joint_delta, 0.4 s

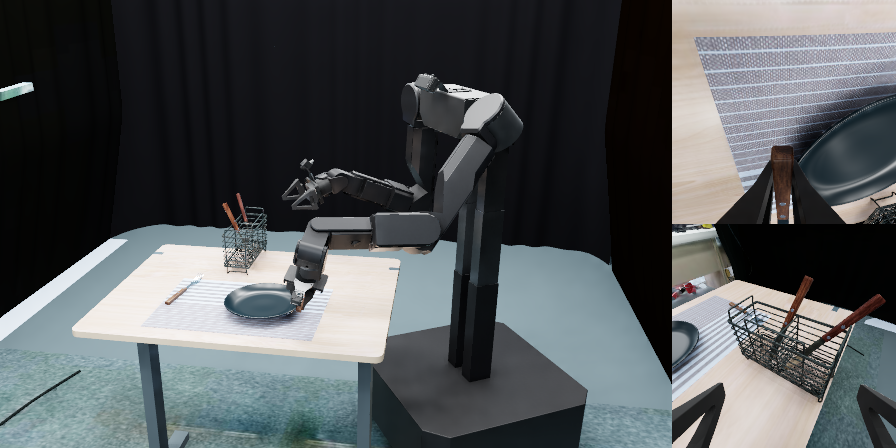R joints 1 5 -1 -114 -6 0 42, 449 -217 183, 95 3 -32, 3 -100 -1, 99. L joints 46 -14 -27 53 58 69 -73, 556 235 56, 10 -26 -96, 84 -49 22, 13. Camera 987 1689 829, -32 -88 -34, -94 34 0

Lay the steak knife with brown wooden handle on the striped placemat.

R500500500500500500500499 L500489500500502499500487
